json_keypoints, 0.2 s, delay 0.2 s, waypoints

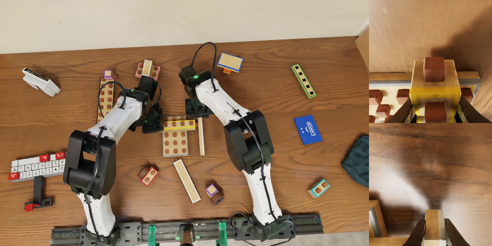R 406 -68 32, -3 -3 -100, -1 -100 3, 16. L 370 82 44, 0 -27 -96, 100 2 0, 31. Camera 48 -5 911, 35 0 -94, -4 -100 -1
{"right": {"points": [409.7, -64.8, 152.0, 406.2, -50.2, 31.6, 405.9, -86.0, 32.6]}, "left": {"points": [369.8, 114.3, 159.7, 395.6, 82.5, 44.0, 344.2, 81.4, 44.3]}}

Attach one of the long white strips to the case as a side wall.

{"right": {"points": [409.2, -51.8, 171.9, 406.9, -35.9, 52.6, 407.1, -56.4, 51.6]}, "left": {"points": [364.2, 98.0, 151.2, 366.9, 58.3, 37.6, 346.9, 58.7, 38.8]}}
